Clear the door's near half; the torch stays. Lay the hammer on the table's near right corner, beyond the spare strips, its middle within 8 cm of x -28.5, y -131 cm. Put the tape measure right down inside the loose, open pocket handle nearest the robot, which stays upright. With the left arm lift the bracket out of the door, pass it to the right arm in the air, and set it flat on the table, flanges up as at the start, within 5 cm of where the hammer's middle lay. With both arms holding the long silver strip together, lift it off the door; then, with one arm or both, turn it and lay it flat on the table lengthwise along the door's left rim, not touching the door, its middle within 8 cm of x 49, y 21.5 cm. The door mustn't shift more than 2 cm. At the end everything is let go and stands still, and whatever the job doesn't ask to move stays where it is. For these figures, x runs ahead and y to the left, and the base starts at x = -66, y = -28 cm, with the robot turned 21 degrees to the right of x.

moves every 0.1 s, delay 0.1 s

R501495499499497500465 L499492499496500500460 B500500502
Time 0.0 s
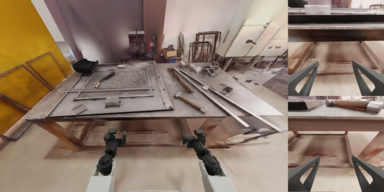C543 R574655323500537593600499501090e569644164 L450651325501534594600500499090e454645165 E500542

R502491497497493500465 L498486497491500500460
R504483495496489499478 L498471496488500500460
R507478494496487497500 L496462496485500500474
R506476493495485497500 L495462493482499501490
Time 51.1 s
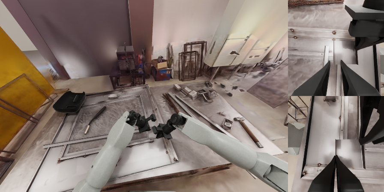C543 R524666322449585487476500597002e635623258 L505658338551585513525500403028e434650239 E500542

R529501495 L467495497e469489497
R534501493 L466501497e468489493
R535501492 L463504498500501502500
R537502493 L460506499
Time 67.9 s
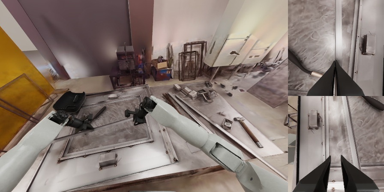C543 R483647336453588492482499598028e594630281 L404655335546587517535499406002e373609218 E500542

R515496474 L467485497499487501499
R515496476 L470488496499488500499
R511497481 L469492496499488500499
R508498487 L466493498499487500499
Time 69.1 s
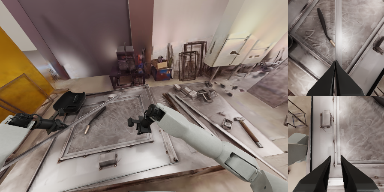C543 R490644322453588492483500598028e603632275 L362647335530588537577500437002e372607210 E500542

L464499499500487500499
L465499499500488500499
L465499499500488500499
L464498500500487500499
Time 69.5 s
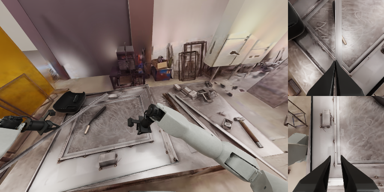C543 R490644322454588492483500599028e603632275 L349648334524588541587500451002e372608210 E500542

L464497501500487500499
L464497500500488500499
L463497500500488500499
L464496500501488500499
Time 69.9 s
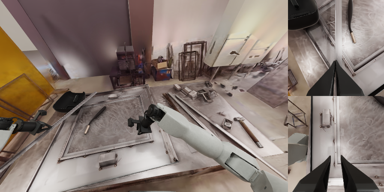C543 R490644322454588492483500599028e604632275 L334648334516588545594499467002e373608212 E500542

L464496501501487500499
L464496501500487500499e497493509
L465496500500488500499e496492510
L464495500500488500499
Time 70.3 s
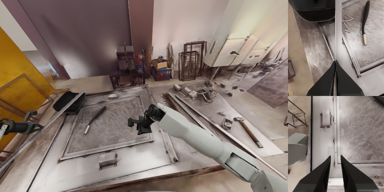C543 R490644322454588492483500599028e604632275 L320649333508588546599499485002e372608216 E500542

L462493501501488500499
L464493502501488500499
L465494502500488501499
L464494502500487500499
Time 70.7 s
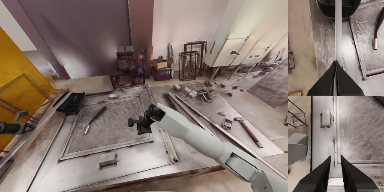C543 R490644322454588492483500599028e604632275 L305649333500588547600500502002e372607222 E500542

L465493502501488500499
L468503502501489501499
L473514502501491501499
L484514502500494500499
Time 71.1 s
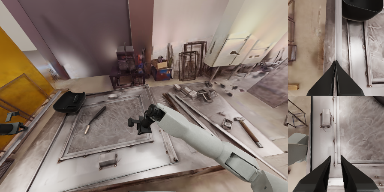C543 R490644322454588492483500599028e604632275 L293650333492588547599501516002e372606228 E500542

L497521503
L505530504
L505532503
L506535501e507507505
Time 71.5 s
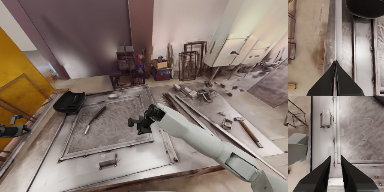C543 R490644322454588492483500599028e604632275 L292663333490588546598500520002e375609233 E500542

L506534502e507506506
L504530502
L503526503
L504521504
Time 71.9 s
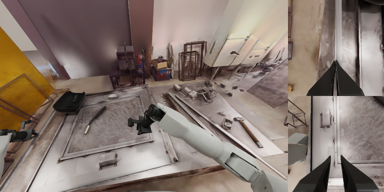C543 R490644322454588492483500599028e604632275 L294677333491588546598500520002e378612235 E500542

L504517503
L502513503
L501509502
L501505503
